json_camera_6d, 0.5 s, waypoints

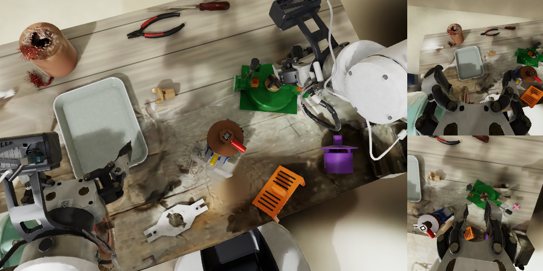R 157 -137 546, -30 -30 91, 88 -45 14, 38. L -176 23 418, -16 -69 71, 99 -15 7, 120. Camera 703, 4 -21 -98
{"right": {"position": [0.157, -0.137, 0.546], "rotation": [-0.362, -0.844, -0.396, 0.884, -0.445, 0.142], "gripper": 0.038}, "left": {"position": [-0.176, 0.023, 0.418], "rotation": [-0.060, -0.710, -0.702, 0.985, -0.154, 0.072], "gripper": 0.120}}

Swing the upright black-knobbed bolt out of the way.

{"right": {"position": [0.125, -0.147, 0.572], "rotation": [-0.385, -0.866, -0.320, 0.883, -0.447, 0.145], "gripper": 0.036}, "left": {"position": [-0.176, 0.023, 0.418], "rotation": [-0.060, -0.710, -0.702, 0.985, -0.154, 0.072], "gripper": 0.120}}
